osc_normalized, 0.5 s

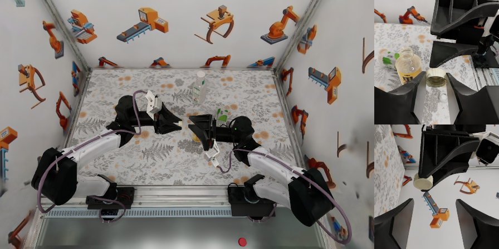R 221 -43 258, 8 100 2, -2 -2 100, 62. L 226 7 249, 0 -100 0, -100 0 8, 29. Camera -168 -19 944, 49 -1 -87, -1 -100 1

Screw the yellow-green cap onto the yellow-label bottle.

[0.000, 0.001, 0.000, 0.000, 0.000, 0.000, -0.30, -0.001, -0.002, -0.004, -0.004, 0.009, 0.001, 0.50]
